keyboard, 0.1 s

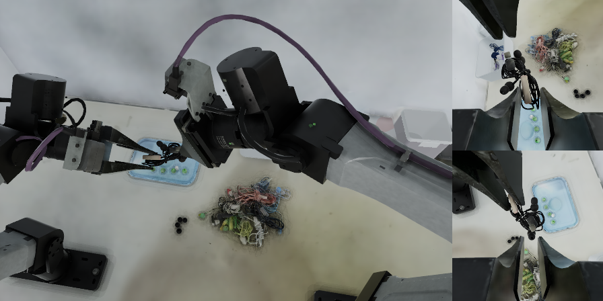R -65 469 305, -79 51 33, 42 6 90, 16. L -139 511 303, 97 23 -9, -19 46 -87, 23. Camera 715, 0 85 53, 100 0 0

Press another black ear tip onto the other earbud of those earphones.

R> f1 L> s1 x11
